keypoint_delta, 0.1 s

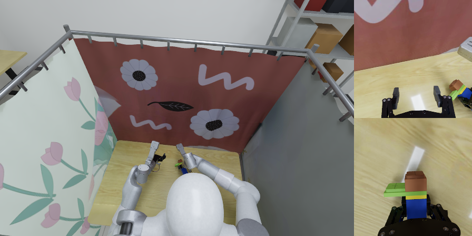R 76 1181 510, -12 95 27, 91 0 41, 31. L -89 1037 534, 26 58 77, 96 -3 -29, 62. Camera 1230, 2 77 63, 100 -3 0

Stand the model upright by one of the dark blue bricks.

R524485482493476555475477542 L507486510493523475531518481
